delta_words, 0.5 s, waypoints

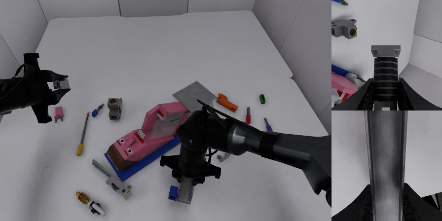R 57 585 246, -2 100 -4, 97 1 -24, 30. L -245 379 394, 31 54 78, -6 -81 59, 24. Camera 688, 0 77 64, 100 0 0

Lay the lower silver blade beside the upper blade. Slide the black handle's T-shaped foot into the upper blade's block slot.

R left 66 down 37 near 21 ccw 2 tipright 1 close 30 L right 35 down 2 near 134 tipaway 15 cw 19 tipleft 28 close 24
